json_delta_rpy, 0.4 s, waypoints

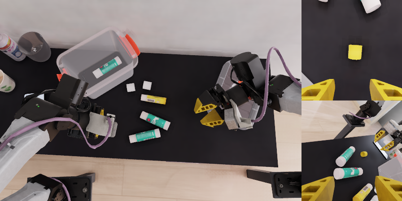R 215 -51 133, -43 86 -27, 55 48 68, 46. L 205 263 90, 3 -31 -95, -97 21 -10, 39. Camera 109 102 771, 23 -1 -97, -2 -100 0

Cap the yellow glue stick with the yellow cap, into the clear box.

{"right": {"grip": 0.50}, "left": {"position": {"x": -6.7, "y": -12.5, "z": -24.0}, "rotation": {"roll": -2.5, "pitch": -0.2, "yaw": -4.0}}}
